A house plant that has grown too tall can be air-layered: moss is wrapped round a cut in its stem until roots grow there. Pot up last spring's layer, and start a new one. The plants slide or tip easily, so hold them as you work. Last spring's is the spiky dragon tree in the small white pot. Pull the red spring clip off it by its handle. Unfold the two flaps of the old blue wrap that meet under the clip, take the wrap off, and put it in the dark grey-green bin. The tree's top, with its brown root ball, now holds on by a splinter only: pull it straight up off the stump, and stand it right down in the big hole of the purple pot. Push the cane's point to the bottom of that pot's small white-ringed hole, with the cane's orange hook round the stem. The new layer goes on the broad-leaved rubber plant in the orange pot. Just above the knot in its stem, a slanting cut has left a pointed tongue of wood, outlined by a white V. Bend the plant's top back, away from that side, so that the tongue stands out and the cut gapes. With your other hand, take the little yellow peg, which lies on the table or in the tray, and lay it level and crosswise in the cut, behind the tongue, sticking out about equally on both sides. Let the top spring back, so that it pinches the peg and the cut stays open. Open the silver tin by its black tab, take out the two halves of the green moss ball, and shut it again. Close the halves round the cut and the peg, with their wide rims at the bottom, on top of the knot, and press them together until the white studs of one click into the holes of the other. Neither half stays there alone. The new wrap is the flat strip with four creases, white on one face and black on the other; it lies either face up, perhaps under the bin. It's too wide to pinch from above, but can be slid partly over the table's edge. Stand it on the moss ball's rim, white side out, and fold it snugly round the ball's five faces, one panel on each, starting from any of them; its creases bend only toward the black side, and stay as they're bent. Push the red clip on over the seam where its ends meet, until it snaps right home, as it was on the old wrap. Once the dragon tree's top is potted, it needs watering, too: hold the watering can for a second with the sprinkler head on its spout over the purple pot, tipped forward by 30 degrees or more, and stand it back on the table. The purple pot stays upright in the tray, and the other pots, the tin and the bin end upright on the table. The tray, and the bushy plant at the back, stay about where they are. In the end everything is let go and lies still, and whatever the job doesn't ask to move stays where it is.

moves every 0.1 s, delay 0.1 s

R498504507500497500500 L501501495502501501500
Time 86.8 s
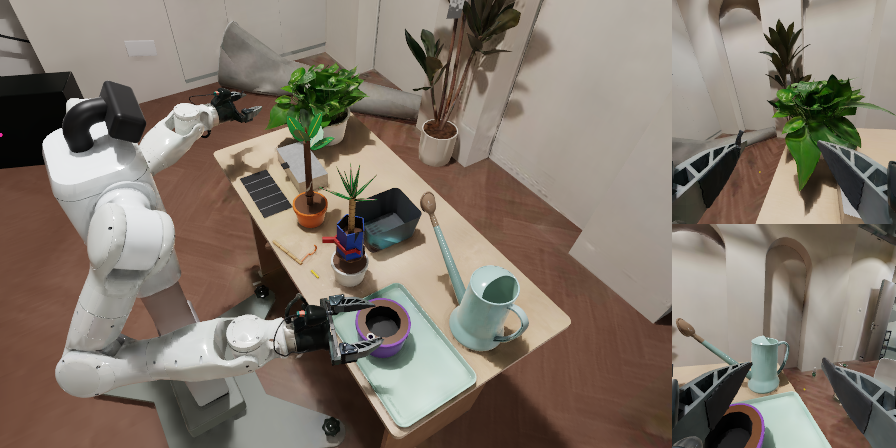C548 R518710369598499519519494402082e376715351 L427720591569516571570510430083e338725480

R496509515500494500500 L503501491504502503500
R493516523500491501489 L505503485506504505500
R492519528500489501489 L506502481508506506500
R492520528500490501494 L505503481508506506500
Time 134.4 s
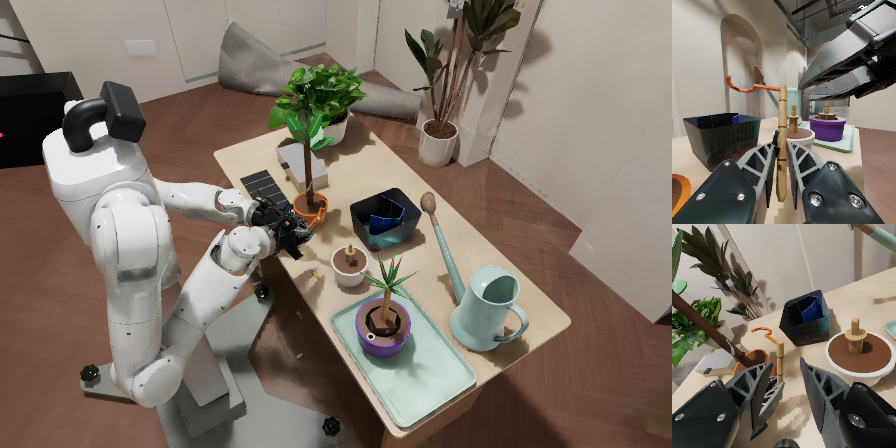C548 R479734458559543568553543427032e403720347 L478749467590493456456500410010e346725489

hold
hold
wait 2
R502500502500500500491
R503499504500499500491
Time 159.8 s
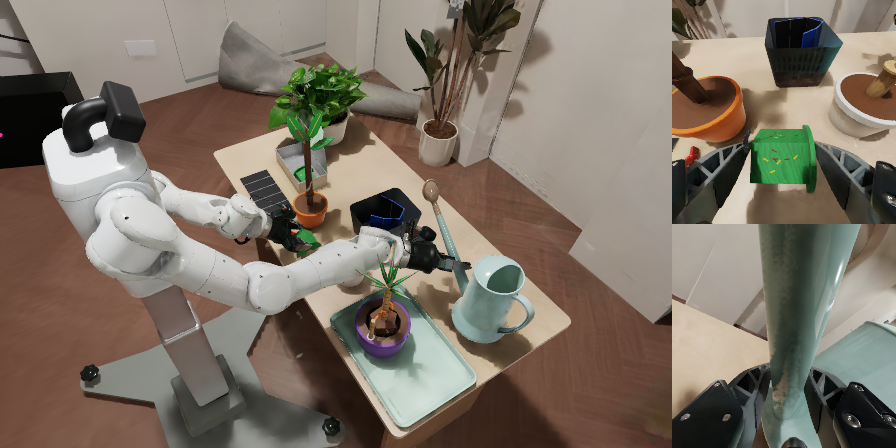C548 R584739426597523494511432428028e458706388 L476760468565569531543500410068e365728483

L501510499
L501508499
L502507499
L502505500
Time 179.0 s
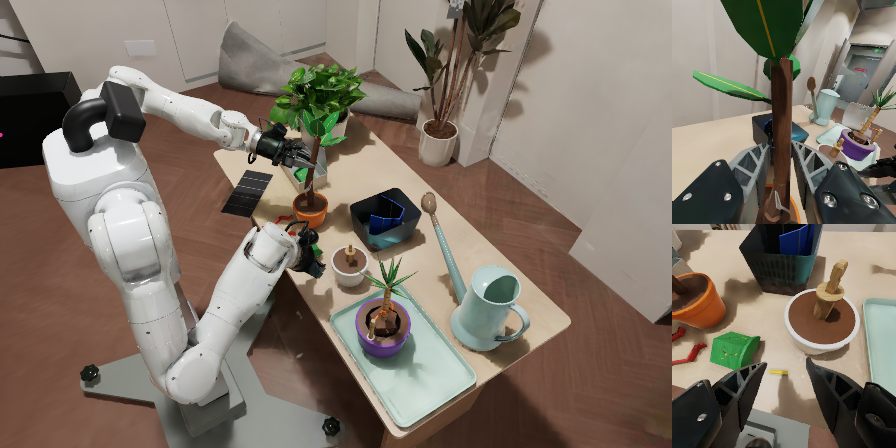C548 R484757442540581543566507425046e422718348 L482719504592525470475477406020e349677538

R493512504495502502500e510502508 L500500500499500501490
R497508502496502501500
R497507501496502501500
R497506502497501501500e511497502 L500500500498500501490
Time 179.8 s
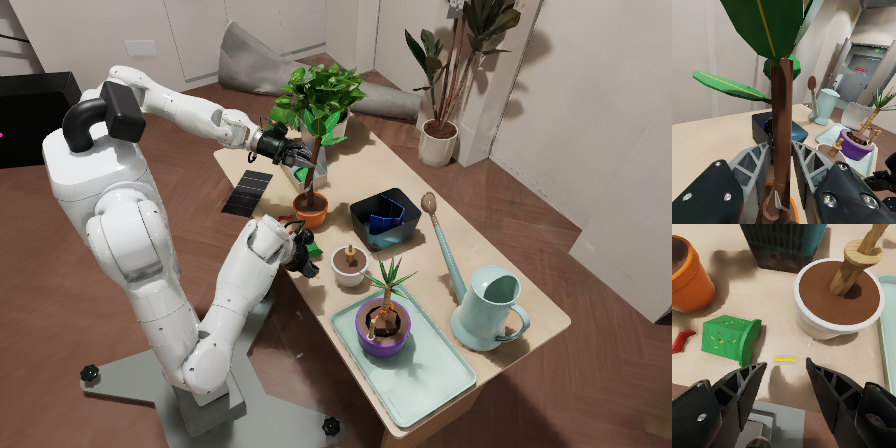C548 R480763443538587532563501422046e428718351 L482719504592526469476475406020e349677538

R499505502e517493499
R505501498
R505499498
R503499498
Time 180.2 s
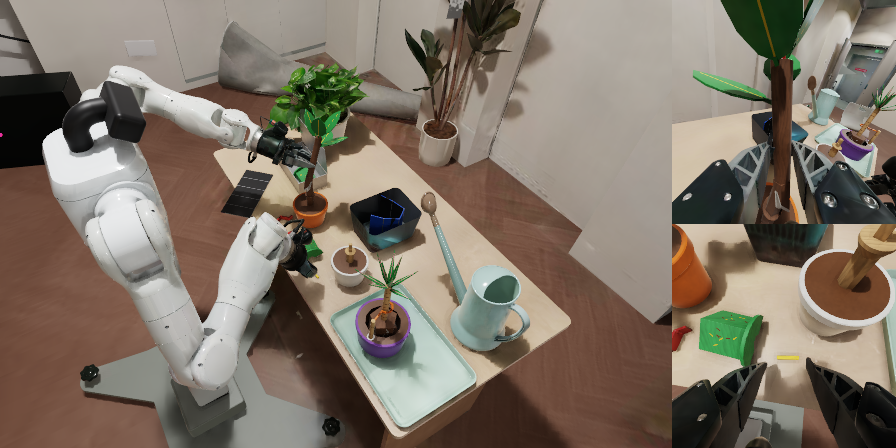C548 R479764444537587531563501422046e431717352 L482719505592526469476474406020e349677538

R503499498
R503500498
R502500499
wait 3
R502502500
R502505501
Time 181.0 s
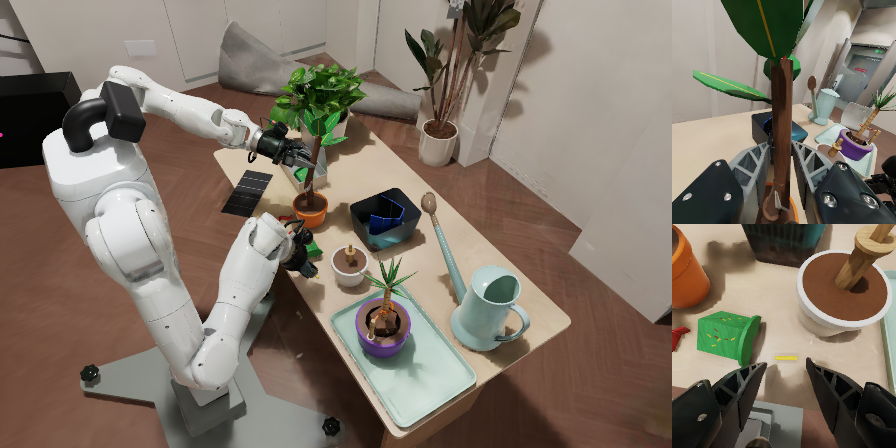C548 R479765443538587530562500422046e432717352 L482719504592526469476474406020e349677538

R503510502
R504513503e519489497
R504512504e522488498
R507510502
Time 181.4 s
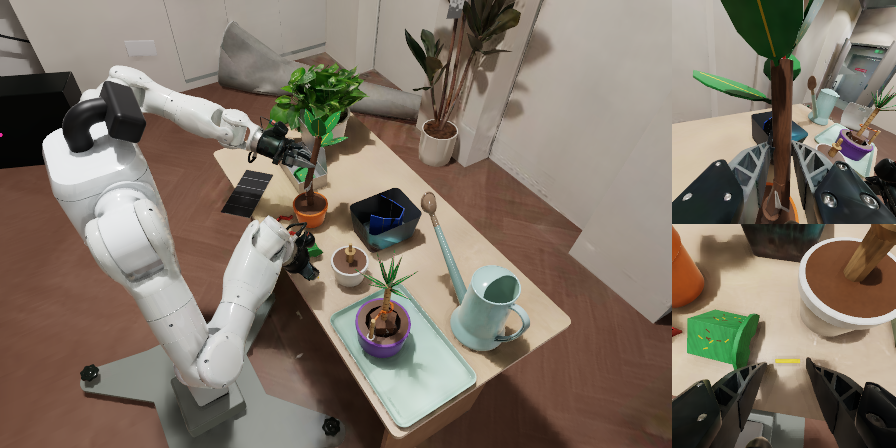C548 R481769444538587530562500422046e435715352 L482719504592526469476474406020e349677538

R505510504
R504510504
R502507504e511494502
R501505503e513492500
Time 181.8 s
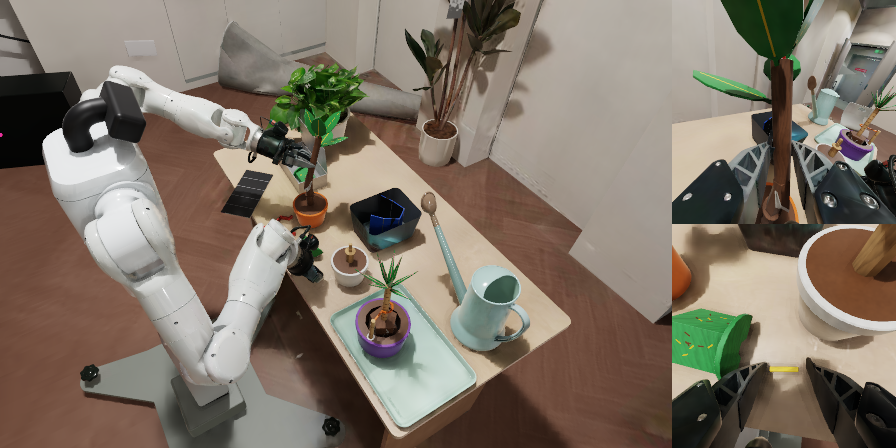C548 R483773446538587530562500422046e437714352 L482719504592526469476474406020e349677538

R502502500499499500476
R501500500500500500476
R499500501500500500487
R499500501500500500490
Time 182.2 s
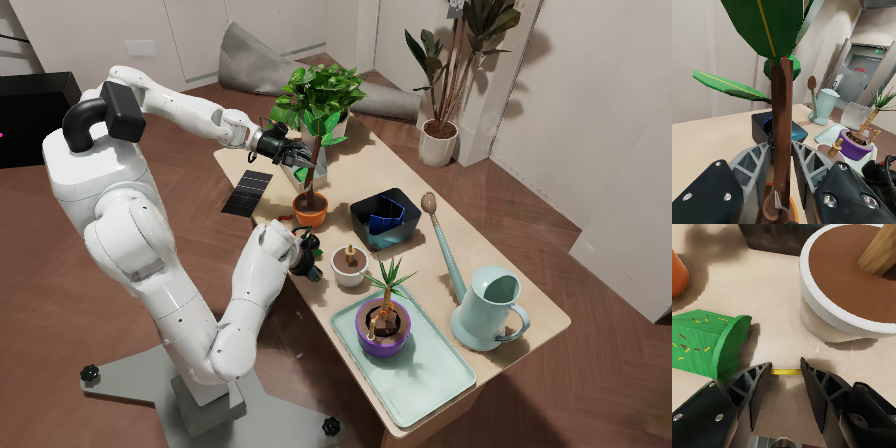C548 R483773446538587530562500421033e440712352 L482719504592526469476474406020e349677538

R499500501500499500490
R499501501500499500490
R499500500
hold
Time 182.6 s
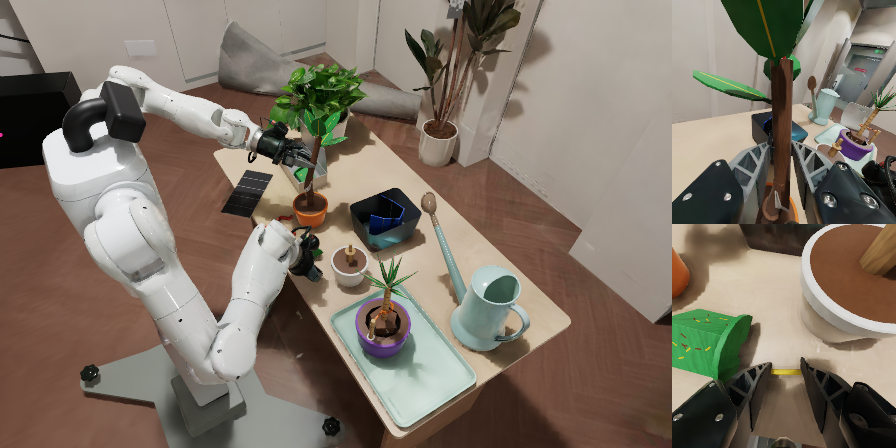C548 R483773446538587530562500422033e440712352 L482719504592526469476474406020e349677538

R498496499
R497493498
R495485497501500499490
R494479496
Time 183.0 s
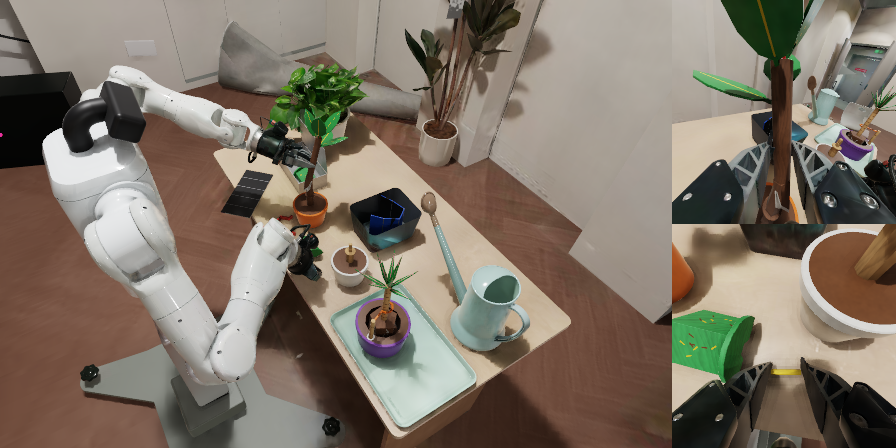C548 R482770445539587530562499422033e440711351 L482719504592526469476474406020e349677538

R495475502505500495490e503492490
R497473508508500491490e501492489
R495475515509499488490
R494477521511500487490
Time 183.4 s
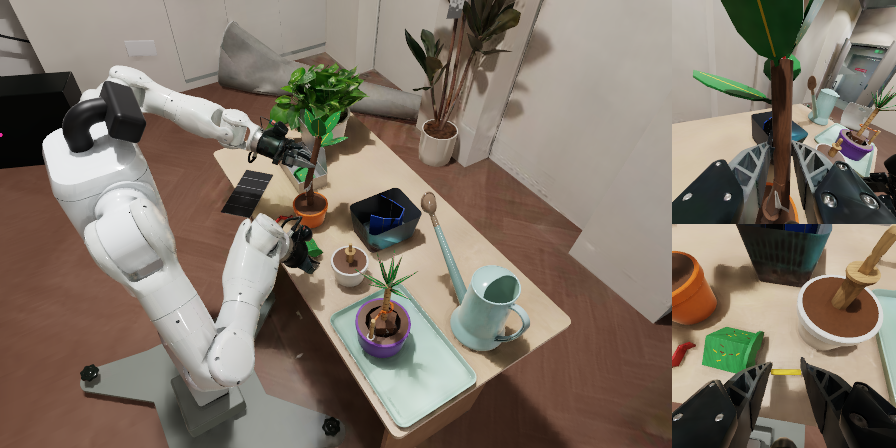C548 R482760448548580537562499421033e440710348 L482719504592526469476474406020e349677538

R490484528512499488490
R490487532512499487490
R490491534511499488490
R489494535511499488490
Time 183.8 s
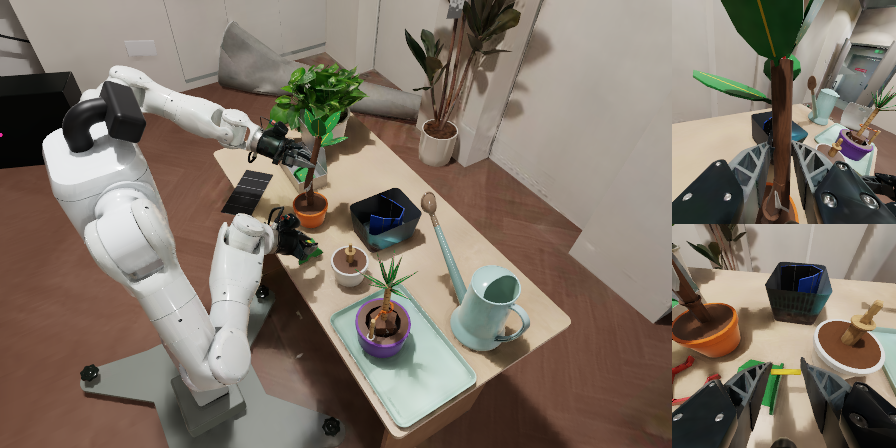C548 R480751461564558550562500421033e438713351 L482719504592526469476474406020e349677538

R492497523507499493490
R492498524506499493490
R495492531510500488490
R492498524507499493490e490512516
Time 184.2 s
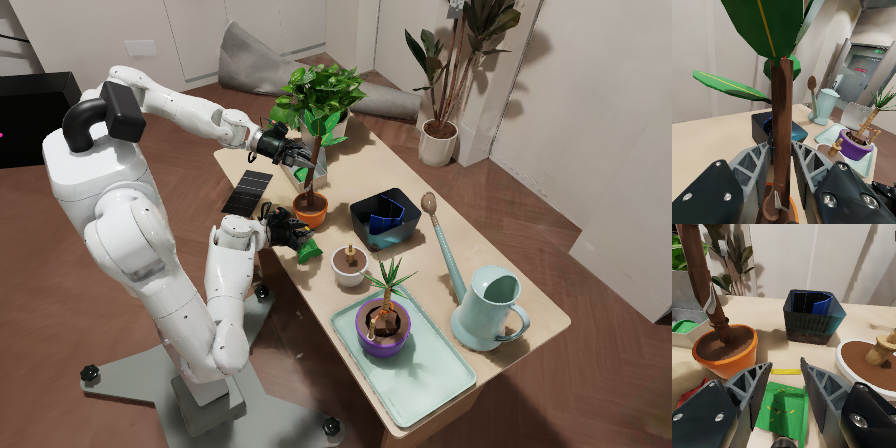C548 R478749472572540557562500421033e435718358 L482719504592526469476474406020e349677538

R493498524506499493490e489511517
R493494530510500489490
R491499522506499493490
R492498520505499493490
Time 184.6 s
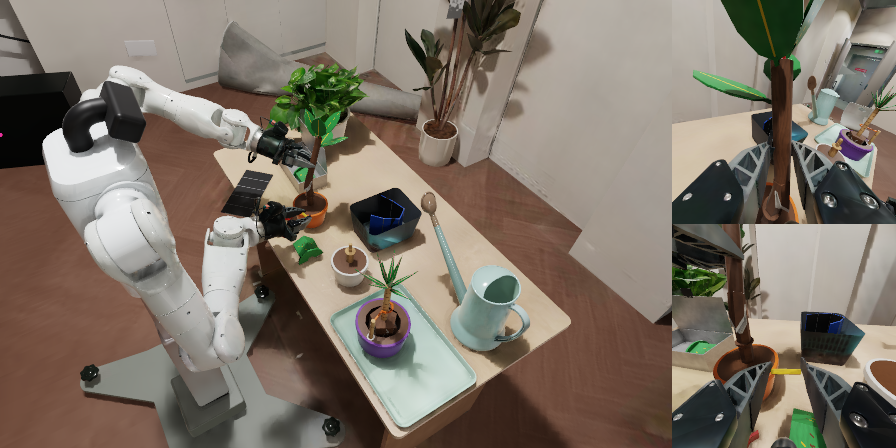C548 R475747482575526561563500422033e432722366 L482719504592526469476474406020e349677538

R494492524508500490490
R493496522507500492490
R495496518506500493490
R496496516505500494490
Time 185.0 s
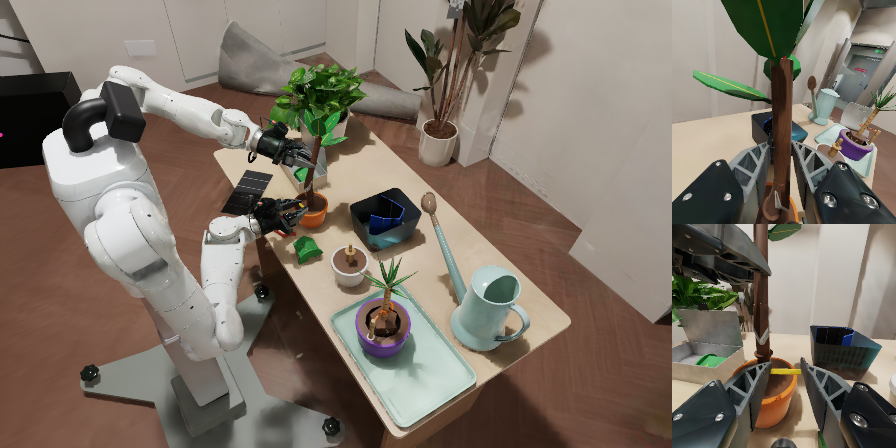C548 R473744490578509562562500422033e430724373 L482719504592526469476474406020e349677538

R496497514504500495490
R497497511503500495490
R498498509502500496490
R498498507502500498490
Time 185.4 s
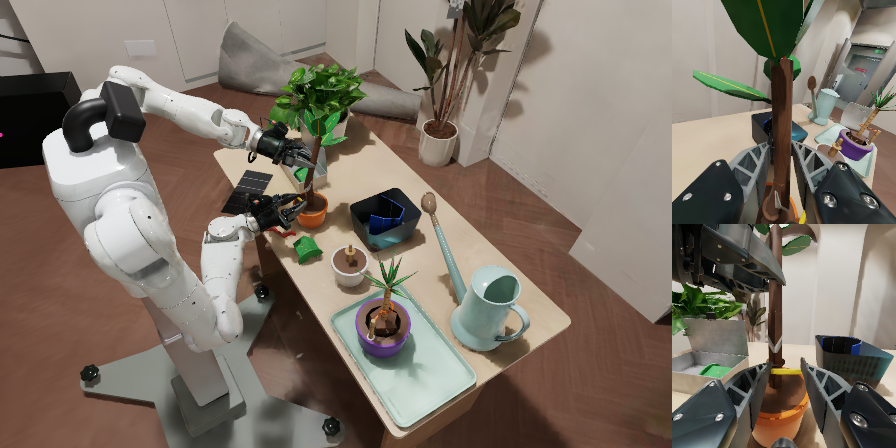C548 R472743494578501562562500422033e429725378 L482719504592526469476474406020e349677538

R498497506502500498490
R498497507503500497490
R498497508503499497490
R499498506502499497490
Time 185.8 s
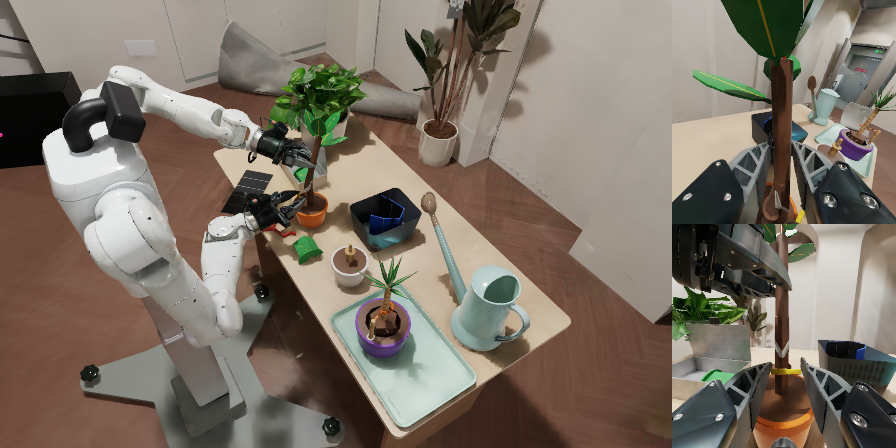C548 R472742497578496563563500422033e428725381 L482719504592526469476474406020e349677538

R499499503e495502503
Re494502501
hold
hold
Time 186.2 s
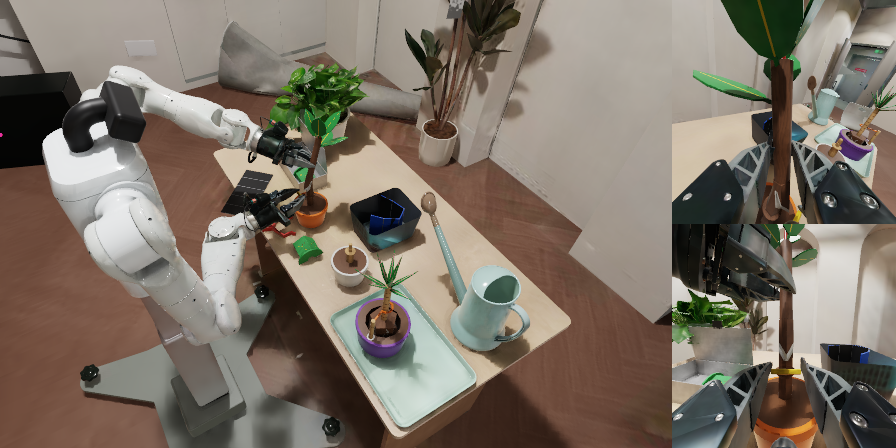C548 R472742497578494563563500422033e427726382 L482719504592526469476474406020e349677538

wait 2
R501500501
R502500501500499501490
R504499502500498501490
R506498502
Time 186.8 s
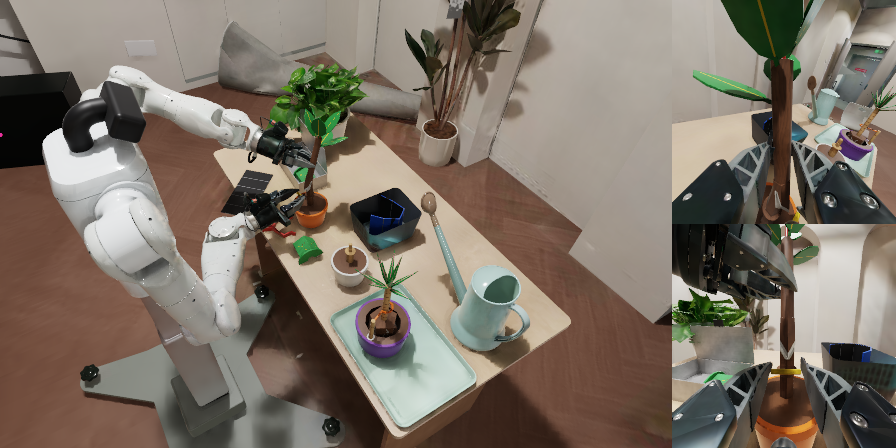C548 R471742498577495564564501423033e427726382 L482719504592526469476474406020e349677538

R508497503500499500490
R507498504
R507497503
R506496503
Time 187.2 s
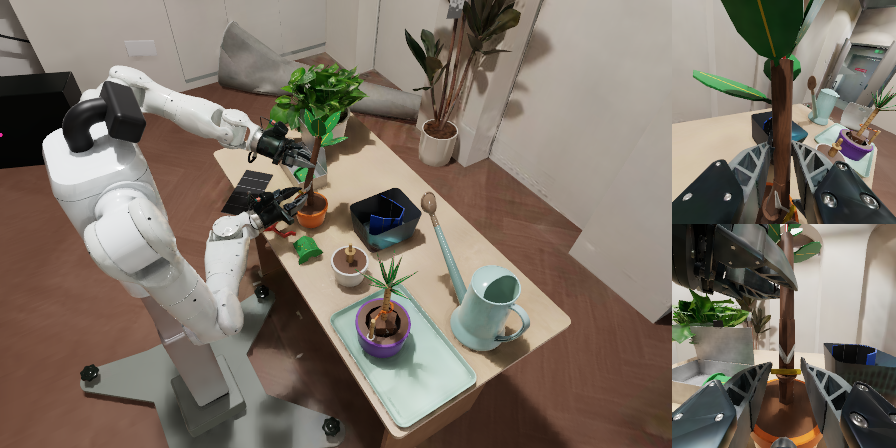C548 R474742499576495565565501424033e429725382 L482719504592526469476474406020e349677538

R504493503
R504492503
R503491503
R504492503
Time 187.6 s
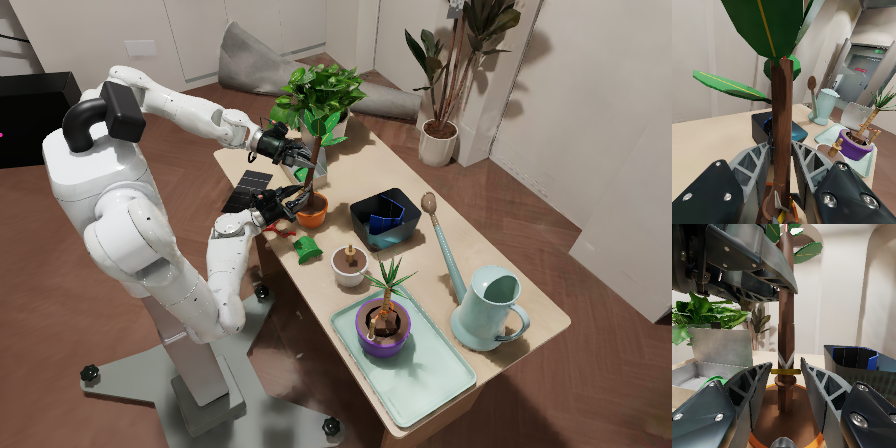C548 R475740500576496565565500424033e430725382 L482719504592526469476474406020e349677538

R503494502
R502495501
R501496501
R501497501
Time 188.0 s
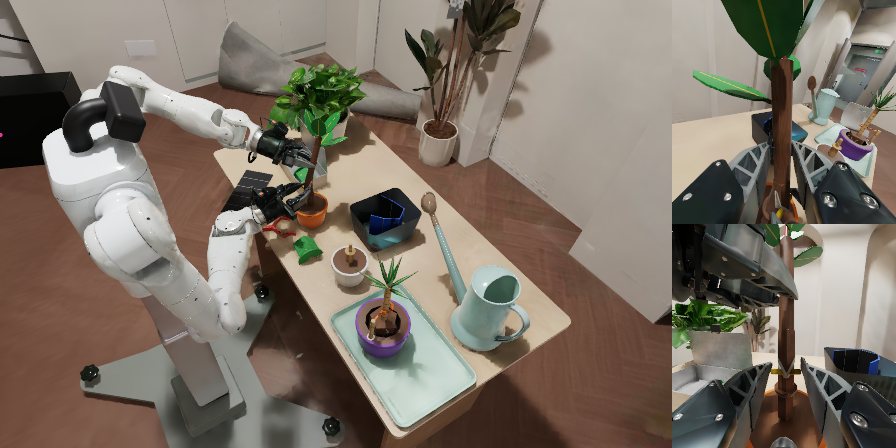C548 R476738501576495565565500424033e430725383 L482719504592526469476474406020e349677538

R501498500 L499500499502500498490
R501499500 L499500498504500496490
L498499498504500495490
L497499498505500495490
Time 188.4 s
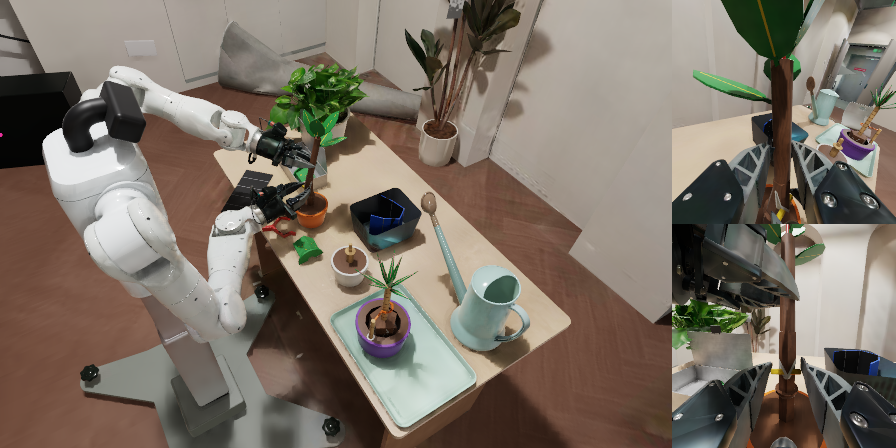C548 R476738501576495565565501424033e430725383 L482719504592523470474478406020e349677538

L498500499503500497490
hold
R500499500501500500506 L500500502501500499515
L500500502501500500515
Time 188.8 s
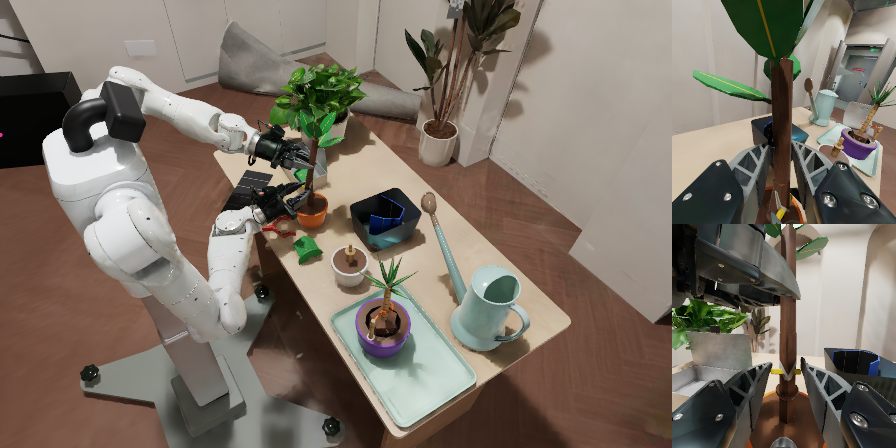C548 R476738501576495565565501424033e430725383 L482718503593521470473482405023e348678537

L499501502500499500511
hold
hold
hold
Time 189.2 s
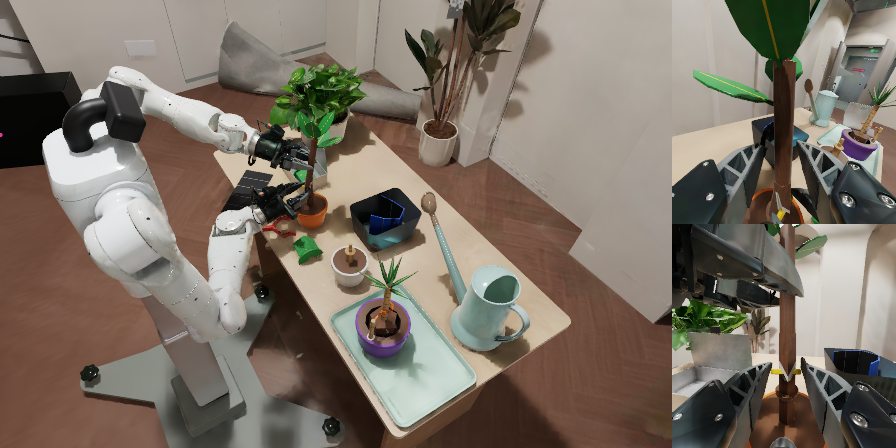C548 R476738501576495565565501424033e430725383 L482718503593521470474482405034e348677537

hold
R500500500500500500507
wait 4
R500500500500500500509 L490498503
L479495506
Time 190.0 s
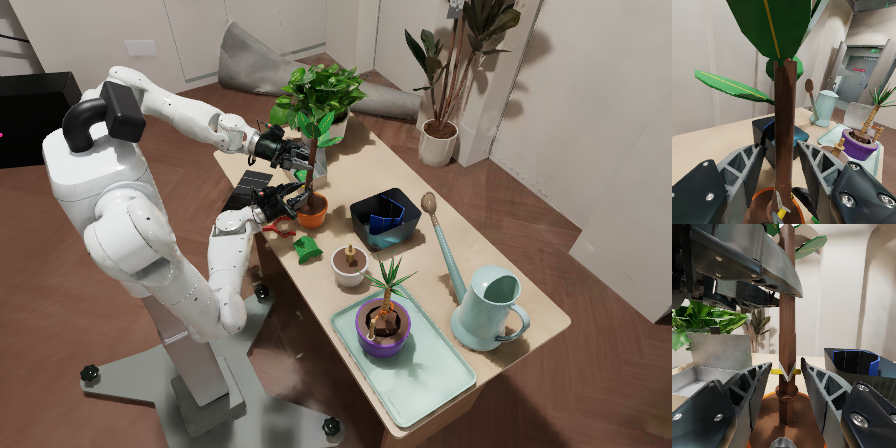C548 R476738501576495565565501424033e430725383 L480718504593521471474482405034e346676537

R500500500500500500514 L476495507
L479495505
R500500500500500500494 L485497504
R500500500500500500489 L493499501
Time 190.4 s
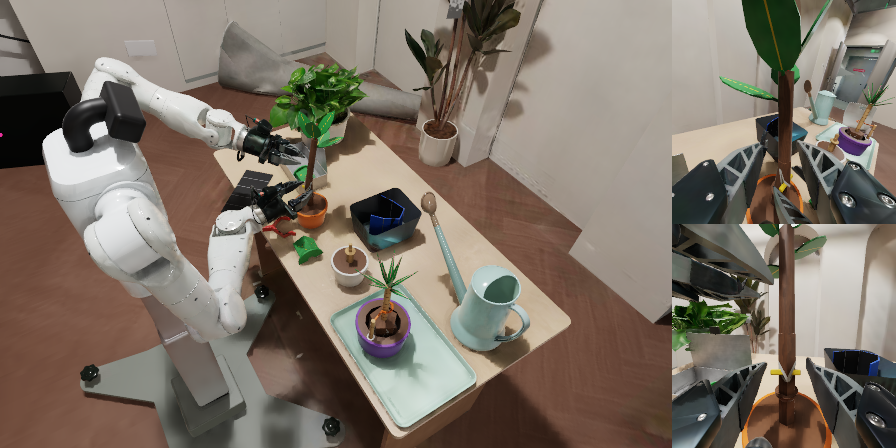C548 R476738501576495565565501424043e430725383 L472716507593521471474482405034e340671537

R500500500500500500495 L498500499
hold
hold
hold
R500500500500500500511
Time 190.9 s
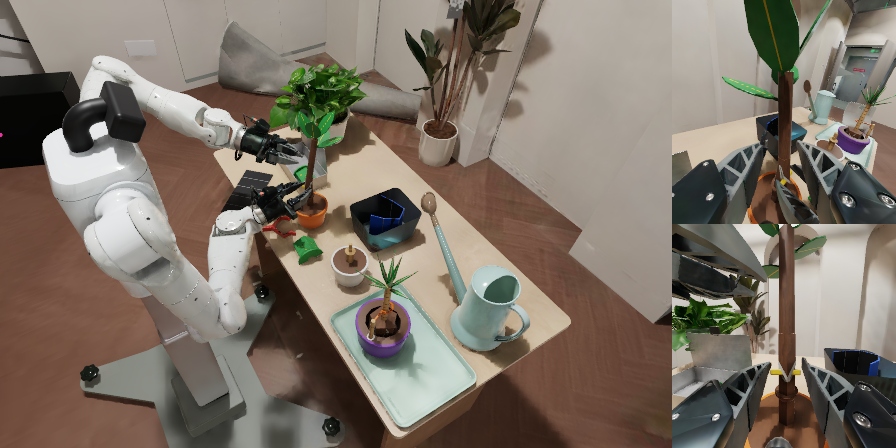C548 R476738501576495565565501424036e430725383 L471716507593521471474482405034e339670537

R500500500500500500511
R500500500500500500506
hold
hold
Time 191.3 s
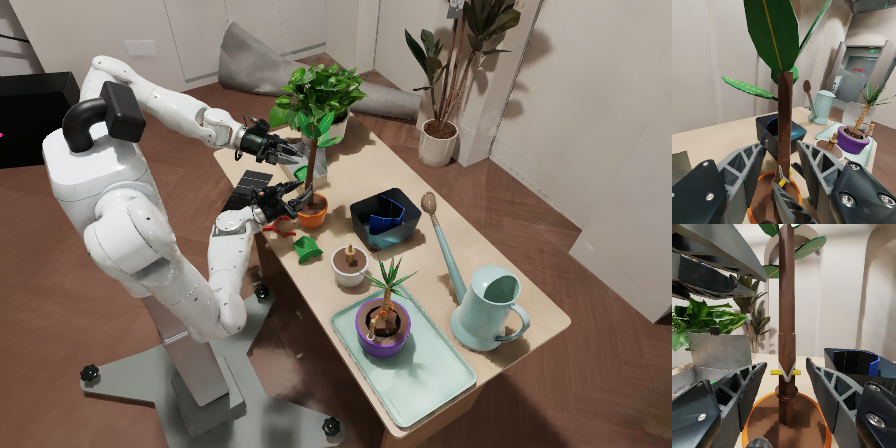C548 R476738501576495565565501424046e430725382 L471716507593521471474482405034e339670537

hold
R496501497
R492501494
R491503492
R494503495
R496503496
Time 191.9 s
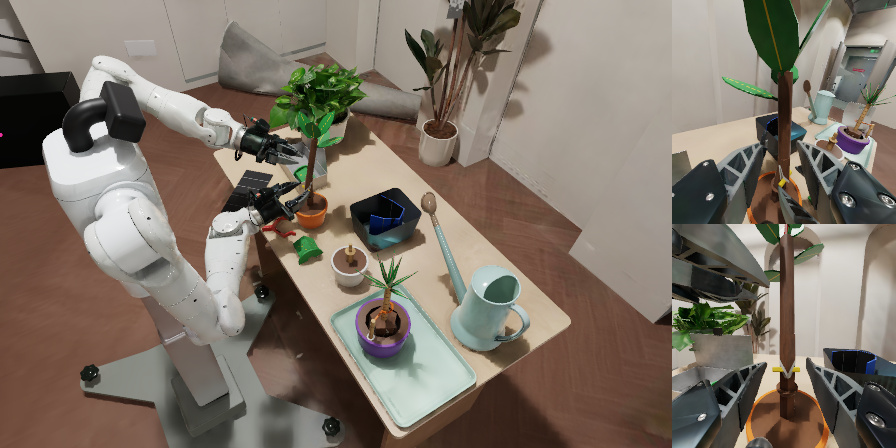C548 R474738499576494565565501424046e429725381 L471716507593521471474482405034e339670537

R495502495
R494503494
R493503494
R494502494
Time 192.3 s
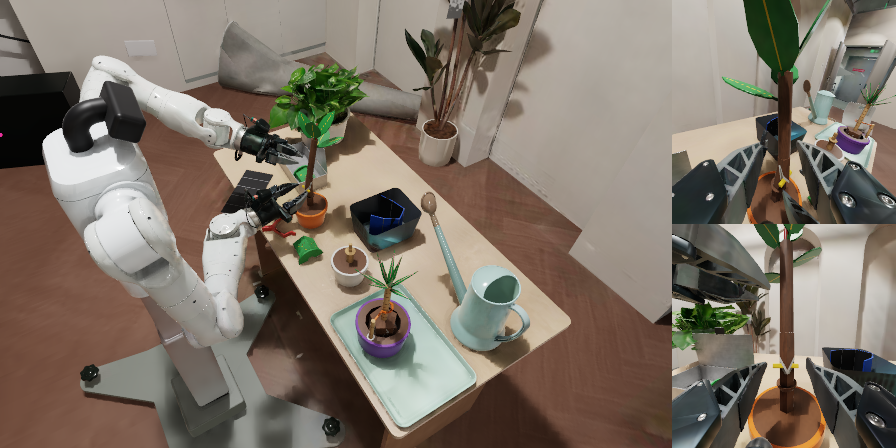C548 R472738497576494565565502424046e429725379 L471716507593521471474482405034e339670537

R496502496
R499502498
R499502499
R499502499
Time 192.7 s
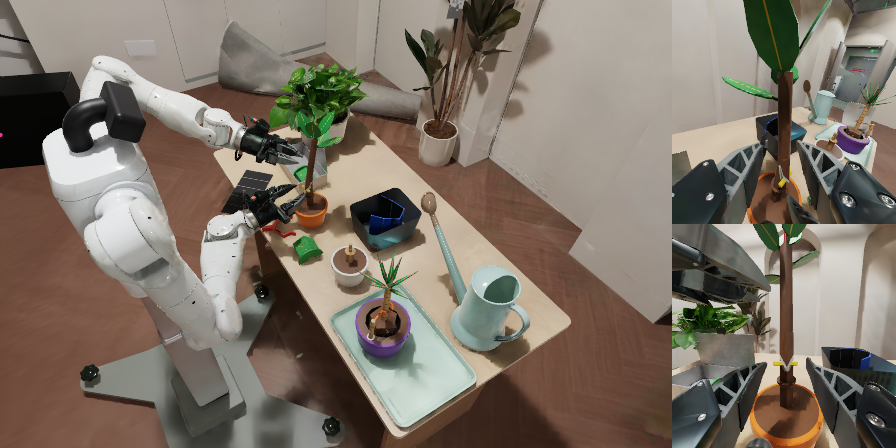C548 R471738497576494565565502424046e428725378 L471716507593521471474482405034e339670537

R499502499
R499502499
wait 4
R500501493500500502500 L499504505501498502500
R499501485500500505500 L499509509501496504500
R500505474498500510512 L498516516502493506513
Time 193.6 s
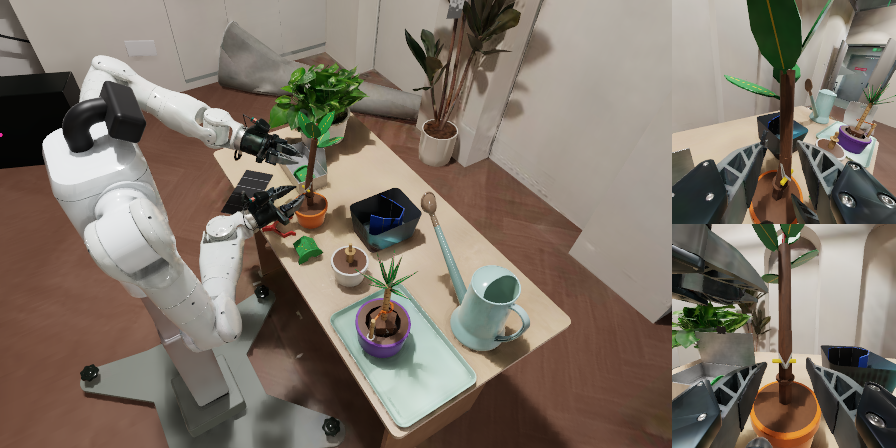C548 R470738494576497565565503424046e428725375 L471718509593523473477482404034e339670537

R501508467497499514512 L497522520502490508513
R501506474498499510507 L497517515501493507507
R503508475496500509512 L497518515501493507513
R503513473493500513511 L497523523502489509512
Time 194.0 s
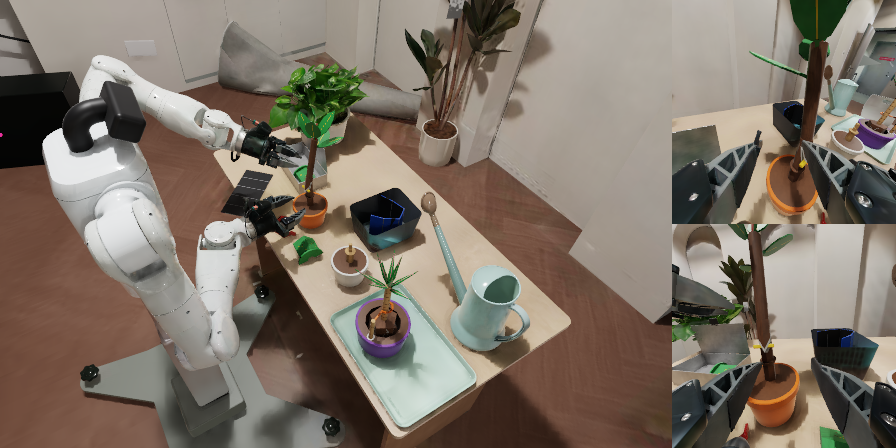C548 R470742483575514565564511424063e429722364 L470725516593534486491483402052e339670537

R504508479495500510506e497494479 L498518517502492507506
R504507483494501509508e496496486 L499518516502492507513
R505513481491502512508 L498524522502489510513
R505506486494502508500 L498518516501492507507
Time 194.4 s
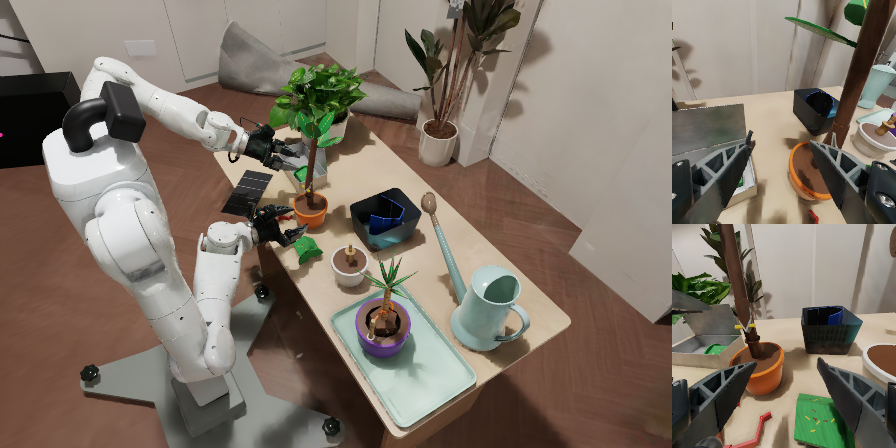C548 R472747474571534562562513422075e428721357 L468735525589547500508486401069e340671537

R504505488493503508500 L499517517501492507508
R502511487490504511500 L498523523502489509507
R503504492494503507500 L499516517502492506500
R499505493494504506500 L499517516502492507500
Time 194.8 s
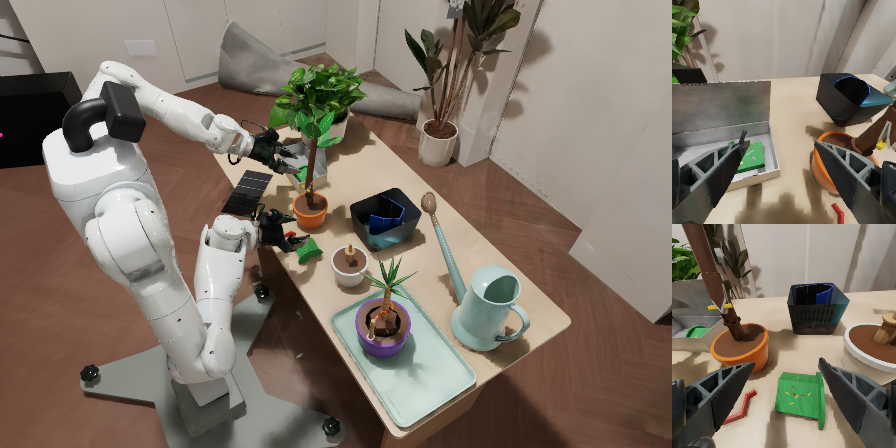C548 R473751469569548554557510418075e428721357 L467743532583555512521489403076e343674537

R496509491491506508500 L498521521502490509500
R496506495493505507500 L499517517501493507500
R495503497495504505500 L499514514501494505500
R494504496495504505500e483508511 L499512514502494505500e507512497
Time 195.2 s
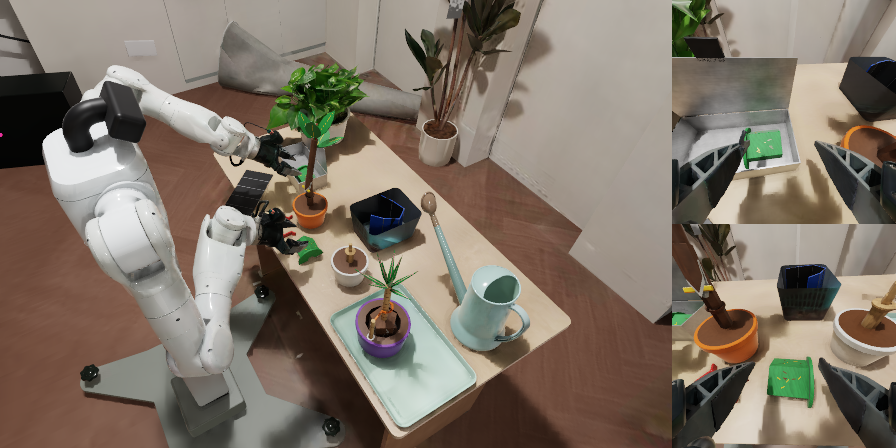C548 R471754465568560542550505413075e425723361 L466750539574563522533494406076e347678537

R494503497496504504500e481509511 L500511511501495505500e506512497
R495503497497504504500 L501508510501495503500
R496503498497502503500 L501506508501496502500
R497502499498502502500 L500506504500498502500
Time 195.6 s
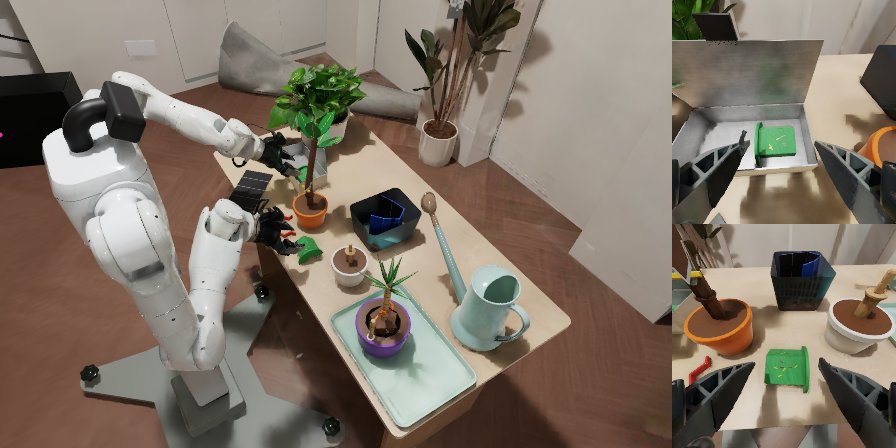C548 R469755464566566536546502411075e420725365 L466754543569567528539497408076e349681536

R497502498499502502500e484505506 L500505505501498502500
R497503498498502502500e480505507 L500504506501497502500
R495504498498502503500 L500504505500497502500
R496503498498502502500 L500505506501498502500
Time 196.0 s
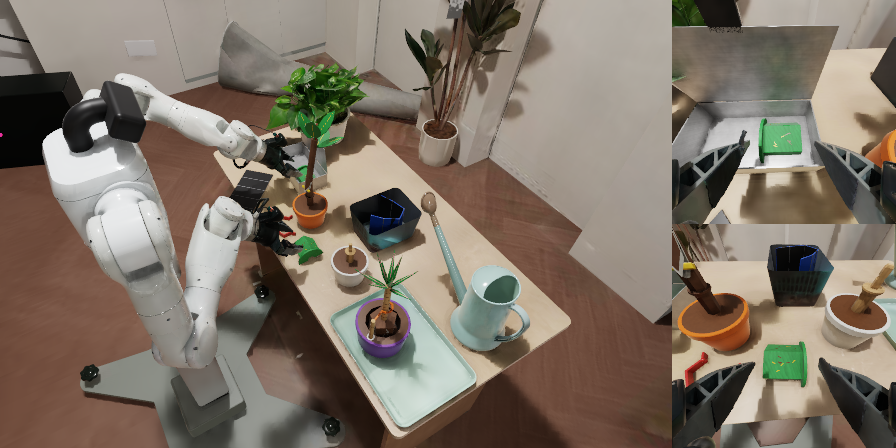C548 R468756463566568532544500410075e416727367 L465756544566569530543499410076e350682536

R498502499 L501502504
Re491502503 L501500502
Re492502503
hold
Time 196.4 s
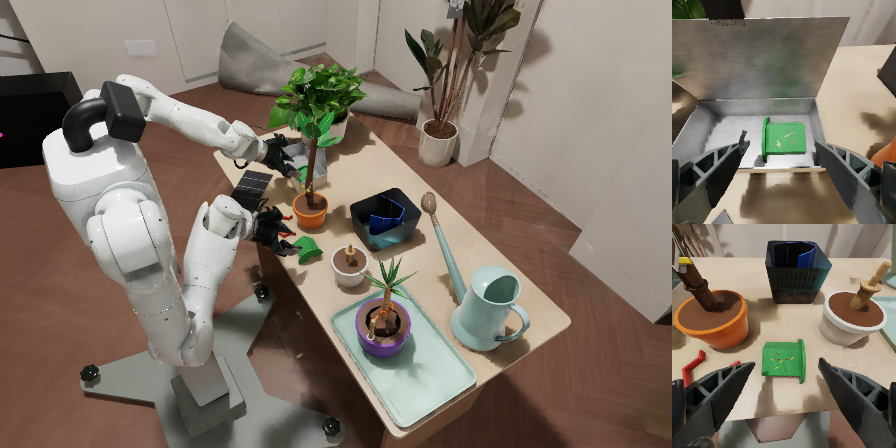C548 R467756462566569530543499410075e413727369 L465757545565569531543500410076e351683536

hold
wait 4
R502502502 L502502501
R504504503 L505505501500499500500
R509507505 L509509502499498500500
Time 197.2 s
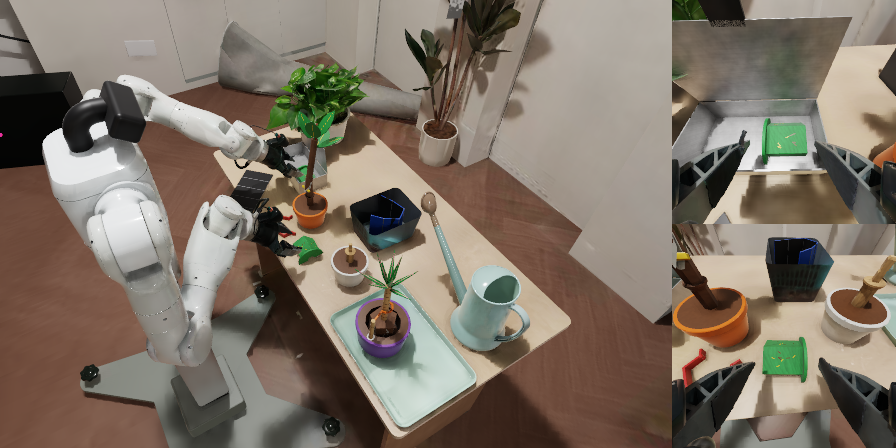C548 R468758463565570530543499410075e413728369 L466758546565569532544500410076e353684536

R513510507e496502508 L512512503
R514512507e496502508 L512513506
R511514505 L511513506
R512513505 L511512506
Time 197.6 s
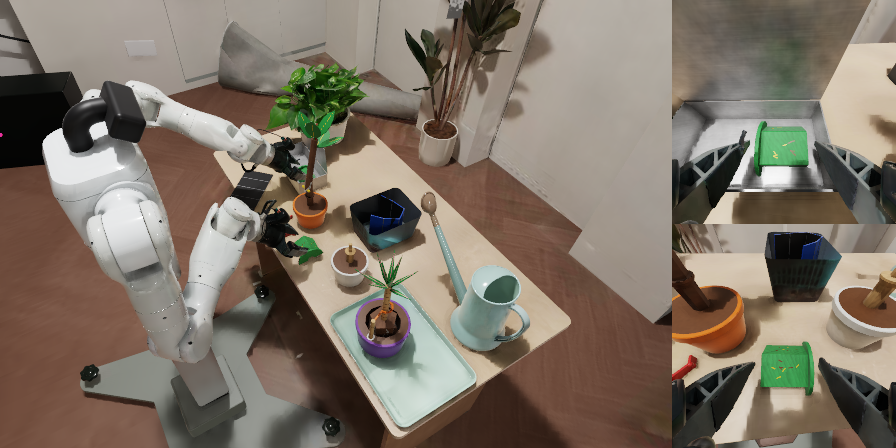C548 R472762465565570531543500410075e413728372 L470762547564569532545500411076e357687535

R514510505 L511512505
R510507504 L508509504
R507504502 L505506503
R504501501500500500483 L503503502500499500482
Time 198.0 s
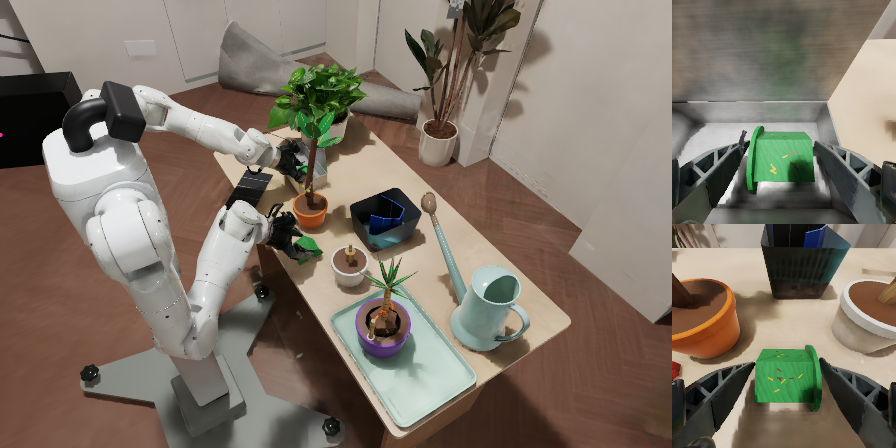C548 R476766467565570530543500410075e415728373 L474767549564570532545500411076e361690534

R503499501500500500483 L501501500500499500482
R501499501500500500491 L500500499500500500490
R500499501501500500491 L500500499500500500491
R501499500500500500491 L500500500500500500491
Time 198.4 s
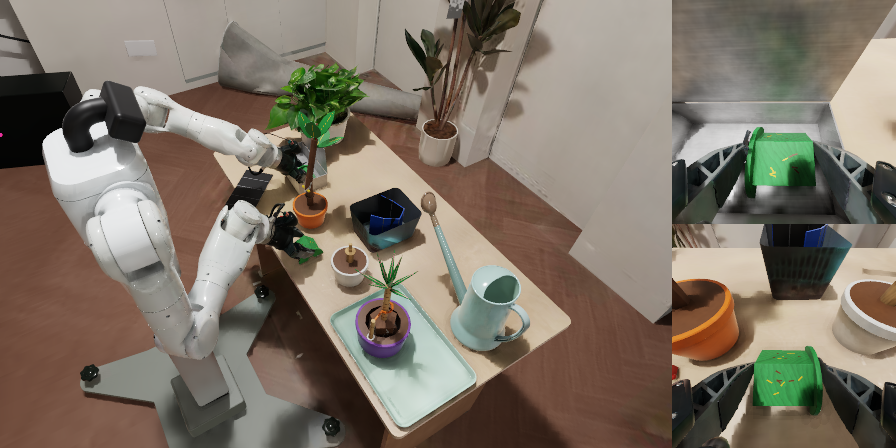C548 R477766467565570531543500410068e415728373 L475767550564570533546500411068e361691533

L500500500500500500491
hold
hold
R500497500 L500497500
R500494500 L500495500
